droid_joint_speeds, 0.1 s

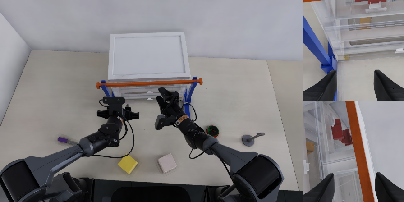R joints 30 95 -38 2 -46 -76, 362 -25 226, 80 59 -12, 25 -14 96, 48. L joints -49 85 -44 63 37 -91, 322 139 172, 73 3 -68, 1 -100 -3, 43. Camera 10 -6 937, 41 2 -91, 5 -100 0

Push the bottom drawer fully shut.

[-0.26, -0.26, -0.07, -0.77, 0.63, 1.22, 0.51, -0.20, 0.20, -0.11, 0.42, 0.06, -0.59, 0.55]
